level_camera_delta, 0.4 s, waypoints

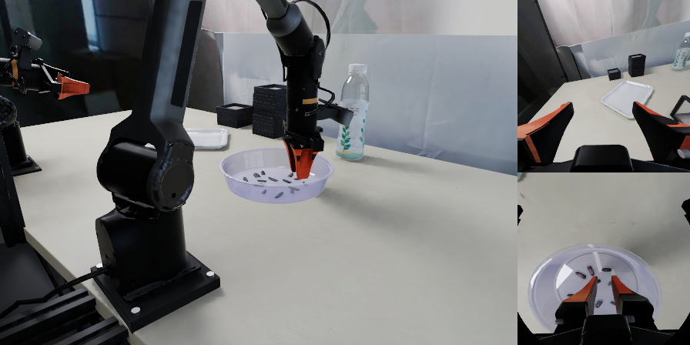R 84 251 681, 1 100 2, 26 1 -97, 28. L -444 112 895, 63 21 74, 72 17 -67, 100. Camera 289, 0 36 93, 100 0 0

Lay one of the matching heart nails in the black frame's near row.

R507522498498504501501
